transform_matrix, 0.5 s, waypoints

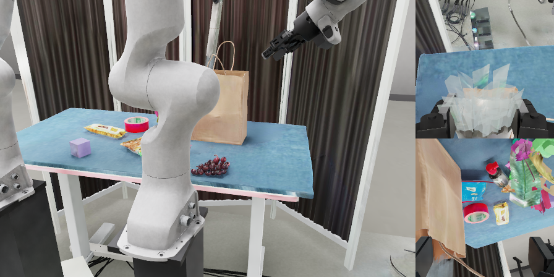R 400 -438 357, 14 73 -67, -92 34 17, 70. L 576 -218 519, 0 -63 -77, -100 1 -1, 37. Camera -652 -537 504, 89 26 -37, 28 -96 0
right matrix: -0.354 -0.925 0.140 0.400 -0.594 0.338 0.730 -0.438 -0.723 0.175 -0.669 0.357; gripper: 0.070
left matrix: -0.013 -1.000 0.003 0.576 -0.774 0.008 -0.633 -0.218 0.633 -0.011 -0.774 0.519; gripper: 0.037

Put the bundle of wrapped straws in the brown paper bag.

right matrix: -0.669 -0.738 0.090 0.413 -0.703 0.667 0.246 -0.543 -0.241 0.101 -0.965 0.339
left matrix: 0.001 -1.000 0.002 0.568 -0.772 -0.002 -0.636 -0.193 0.636 -0.001 -0.772 0.331; gripper: 0.000
